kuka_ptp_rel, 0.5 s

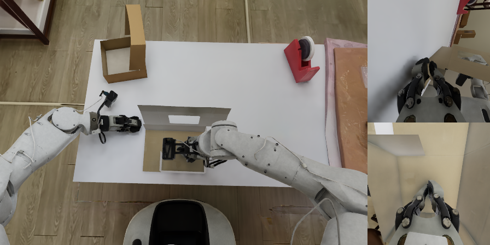R joints -19 -54 -3 -93 -33 -25 44, 371 -14 15, 1 51 -86, 100 -2 0, 0. L joints 22 -51 10 -53 -61 -24 -51, 473 149 32, 14 -87 -48, 8 -47 88, 0. Camera 231 -21 881, 28 0 -96, 0 -100 0

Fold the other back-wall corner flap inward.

L: PTP_REL {A1 1.77, A2 -7.24, A3 -3.12, A4 5.75, A5 2.17, A6 1.16, A7 -0.16}
